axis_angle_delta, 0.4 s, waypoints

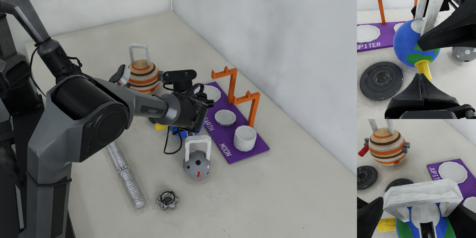R 393 -8 122, 25 77 -58, 95 -32 -2, 89. L 309 34 89, 75 -42 -51, -42 -90 12, 0. Camera 126 -558 669, 31 64 -71, 89 -45 -1

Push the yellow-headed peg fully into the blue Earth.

right position: -1.8 -6.3 2.7; rotation: -0.99 -0.07 -0.13 3.6; gripper: 9.0
left position: 2.2 -0.4 4.4; rotation: -0.07 0.81 -0.58 10.7
